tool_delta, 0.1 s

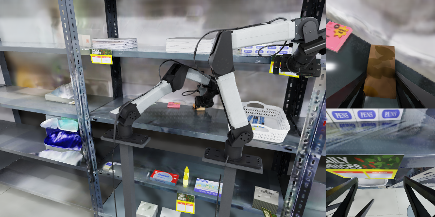R 490 153 801, 29 55 78, 94 0 -35, 98. L 235 457 1256, -21 73 65, 96 4 26, 53. Camera 473, 0 35 94, 100 -1 0

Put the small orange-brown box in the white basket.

R500500500 L524505478497500499460
